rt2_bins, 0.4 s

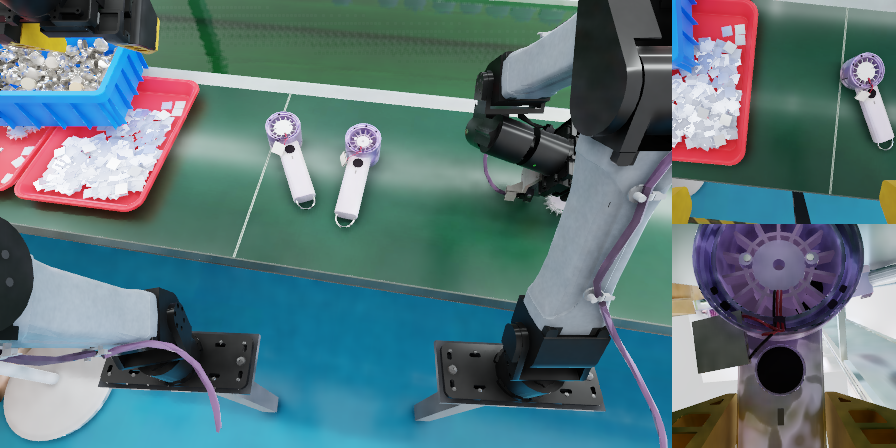R 267 -378 100, -18 -95 -26, 97 -21 11, 39. L 278 277 305, 45 1 -89, 0 -100 -1, 89. Camera -90 -3 549, 51 4 -86, 4 -100 -2

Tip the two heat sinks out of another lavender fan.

0 128 128 128 129 127 128 167 128 128 128 128 128 128 9
